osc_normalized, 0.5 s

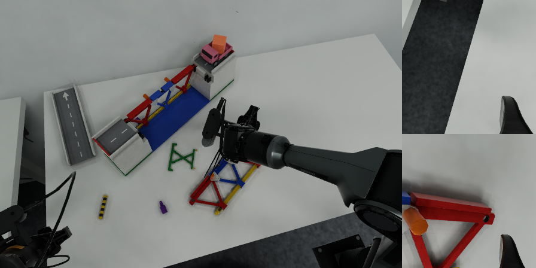R 373 -143 85, 43 -33 -84, 66 -51 55, 31. L 224 362 127, 39 11 -91, 27 -96 0, 33. Camera 98 54 740, 41 -11 -90, -26 -97 0

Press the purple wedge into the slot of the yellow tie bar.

[-0.022, 0.195, -0.015, -0.233, 0.068, 0.497, 0.37, 0.000, 0.000, 0.000, 0.000, 0.000, 0.000, 0.34]
